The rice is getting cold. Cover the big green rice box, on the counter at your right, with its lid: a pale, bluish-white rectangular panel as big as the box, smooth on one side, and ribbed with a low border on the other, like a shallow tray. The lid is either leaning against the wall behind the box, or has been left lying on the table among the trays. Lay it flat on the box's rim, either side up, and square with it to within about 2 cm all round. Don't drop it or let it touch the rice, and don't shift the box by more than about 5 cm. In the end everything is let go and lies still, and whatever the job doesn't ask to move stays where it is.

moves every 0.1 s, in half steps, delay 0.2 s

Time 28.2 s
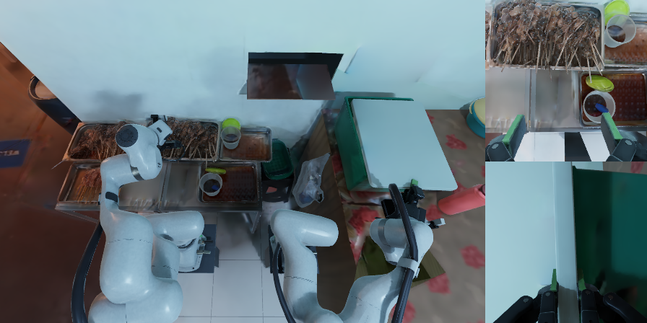C563 R680718339546500589500600500024e564708213 L418718381502590544600497502091e435669234

R506496494
R506496494
R506498494
R506498494
R506498494
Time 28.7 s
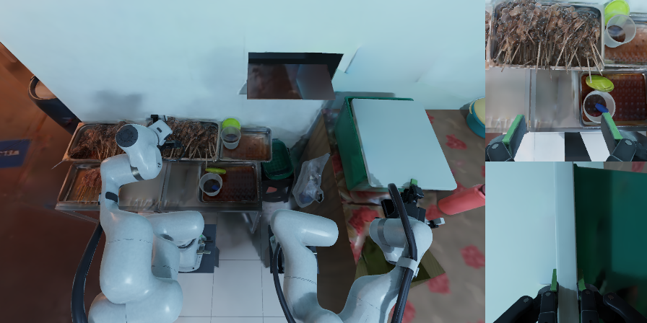C563 R680717339546500589500600499024e564708213 L418718381502590544600497502091e435669234

R506498494
R506498494
R506498494
R504498496
R504498496
R504498496
hold
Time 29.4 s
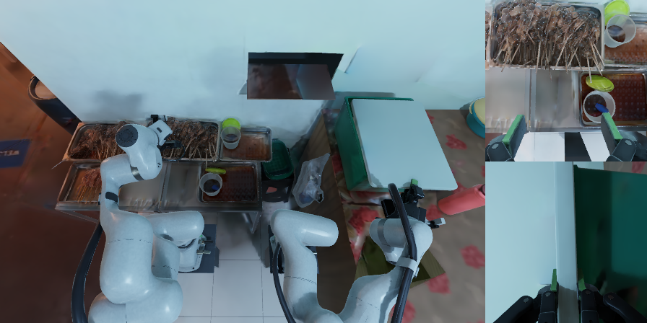C563 R680717339546500589501600499024e564708213 L418718381502590544600497502091e435669234

hold
hold
hold
hold
R496500502500500500540
R496500502500500500540
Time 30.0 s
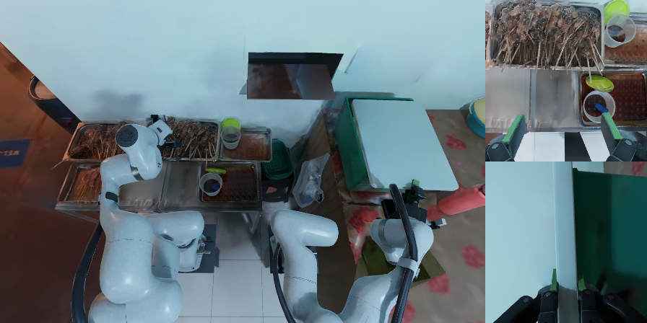C563 R681717338546500589500600500024e564708213 L418718381502590544600497502091e435669234

R496500502500500500540
R498502500500500498540
R496504502498500498540
R496504502498500498533
R496504502498500498524
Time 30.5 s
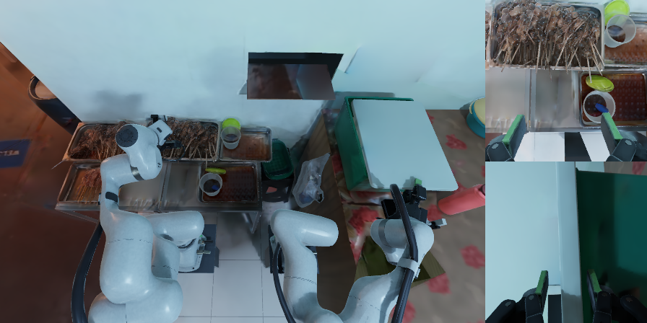C563 R681717338546500589499600501056e564708213 L418718381502590544600497502091e435669234

R496504502498500498515
R496504502498500498505
R496504502
R498504500
hold
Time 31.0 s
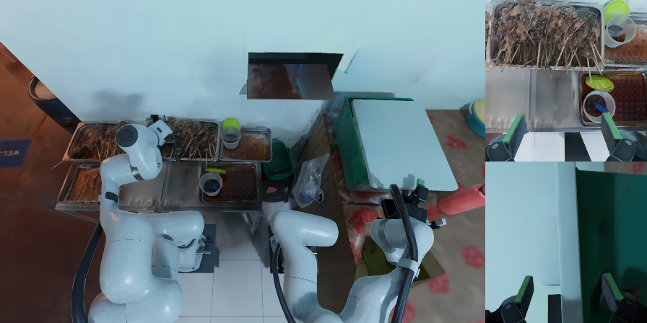C563 R681717338546500589499600501085e564708213 L418718381502590544600497502091e435669234

hold
hold
hold
hold
hold
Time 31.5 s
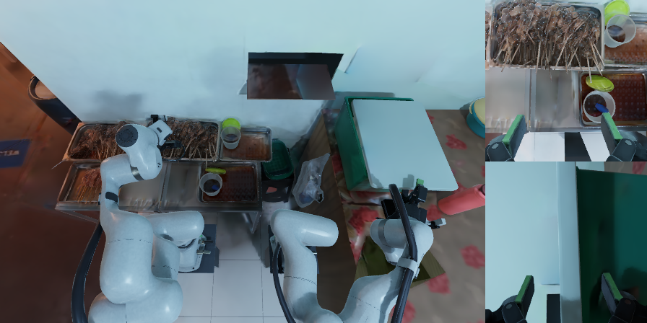C563 R680717338546500589500600500084e564708213 L418718381502590544600497502091e435669234

hold
R501502486
R504502474
R513504449
R523506432
R535510427
R543514431
R565514457496498504460e529444514
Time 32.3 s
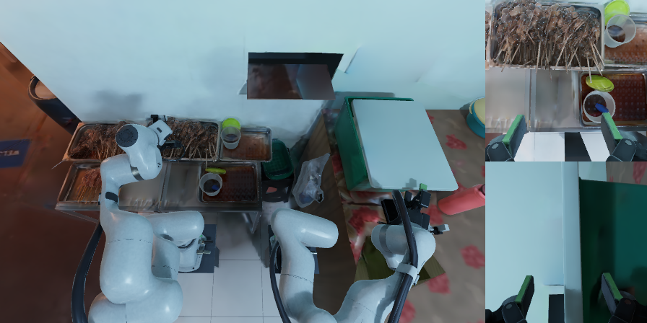C563 R682716331547498588502600502084e559706214 L418718381502590544600497502091e435669234

R577514481496496506460e563452512
R578512499496496506460
R577510509496494506460
R569508513498494504460
R561508510498496504460
